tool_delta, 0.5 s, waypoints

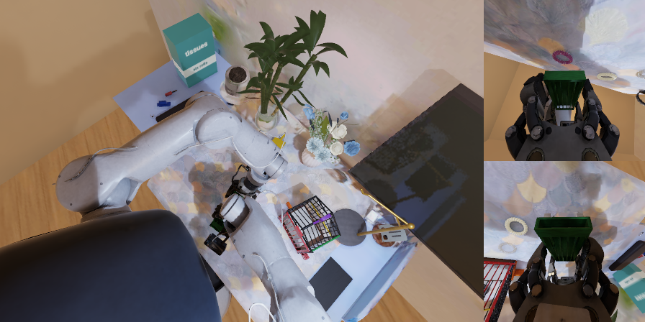R -63 906 125, -25 97 8, -80 -25 55, 68. L -22 946 200, -48 81 -35, 80 24 -55, 68. Camera 1020, 0 93 36, 100 0 0

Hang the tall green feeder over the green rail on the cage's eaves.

R498499500500500500484 L500500500500500500523
